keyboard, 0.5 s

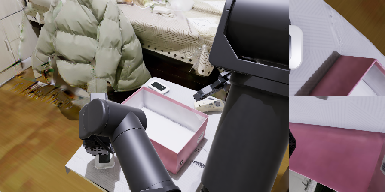R 203 631 759, -88 35 -33, -17 -86 -48, 0. L -129 674 540, -6 88 47, 99 1 11, 58. Camera 721, 0 64 77, 100 0 0

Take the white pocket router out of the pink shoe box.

L> d1 f30 x21
